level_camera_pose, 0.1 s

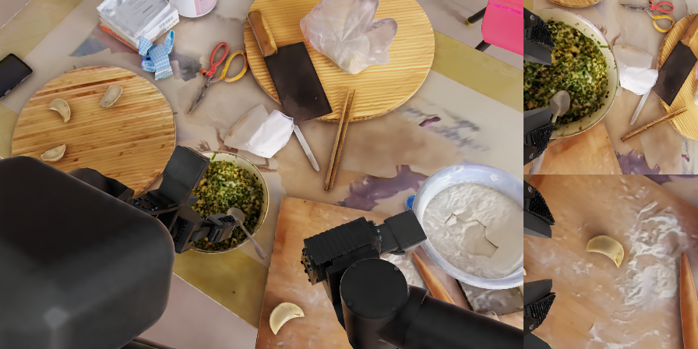R 121 903 203, 8 100 3, 36 0 -93, 49. L -92 848 324, 31 82 48, 84 0 -55, 51. Camera 995, 0 91 42, 100 0 0
R530726301508600503536500407049 L477712331531582548584500445051

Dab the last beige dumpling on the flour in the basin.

R532726302508600503534500406050 L482712325533582547582500443052
